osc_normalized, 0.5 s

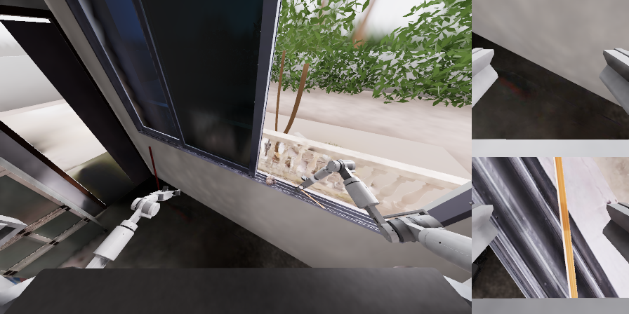R 677 -460 59, 30 8 -95, 49 -87 8, 74. L 674 466 36, 70 -1 -71, -2 -100 0, 74. Base. Camera 104 1 860, 76 0 -65, 0 -100 -1

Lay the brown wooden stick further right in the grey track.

[-0.335, -0.379, 0.041, -0.107, 0.383, 0.173, -1.00, 0.000, 0.000, 0.000, 0.000, 0.000, 0.000, -1.00, 0.000, 0.000, 0.000]
